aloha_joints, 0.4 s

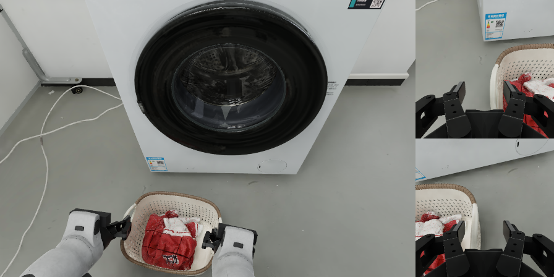R joints 19 63 -7 -54 -9 156 -8, 899 -13 181, 65 4 -76, -13 -98 -16, 55. L joints 9 63 -8 -54 -8 160 -24, 934 311 194, 69 -8 -72, -11 -99 0, 55. Camera 659 21 934, 62 3 -79, 3 -100 -2
[0.150, 1.108, -0.142, -0.941, -0.131, 2.798, -0.424, 0.65, 0.340, 1.104, -0.119, -0.936, -0.163, 2.726, -0.145, 0.65]

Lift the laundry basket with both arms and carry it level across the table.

[0.176, 0.810, -0.154, -1.311, -0.157, 2.840, -0.415, 1.00, 0.385, 0.800, -0.114, -1.294, -0.190, 2.761, -0.118, 1.00]
